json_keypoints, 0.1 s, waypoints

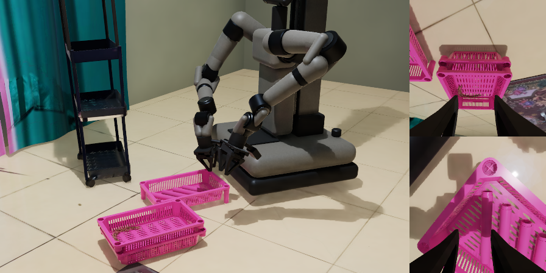R 310 106 136, -22 6 -97, 70 71 -11, 33. L 343 312 214, 44 6 -89, -13 99 0, 37. Camera 938 1688 881, -33 -88 -34, -93 36 0
{"right": {"points": [336.0, 98.9, 252.9, 291.5, 87.2, 138.9, 328.3, 124.4, 132.9]}, "left": {"points": [289.9, 305.3, 320.9, 339.6, 340.6, 213.6, 347.0, 284.3, 213.6]}}

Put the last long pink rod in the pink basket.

{"right": {"points": [336.8, 58.6, 295.2, 291.3, 43.8, 181.8, 329.5, 82.0, 174.6]}, "left": {"points": [288.6, 303.9, 320.2, 339.2, 340.5, 213.8, 347.0, 283.4, 213.4]}}
